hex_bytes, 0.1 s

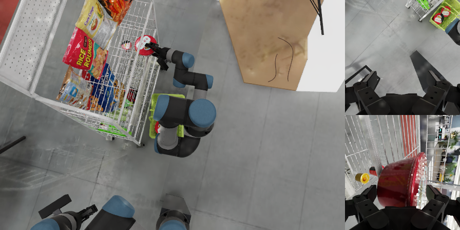R -134 1499 719, -78 45 44, -39 -89 22, 85. L -318 1001 -152, 0 100 0, 84 0 54, 85. Camera 1297, 0 98 21, 100 0 0

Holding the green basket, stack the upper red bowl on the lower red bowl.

800800800800800800002800800800800800800000
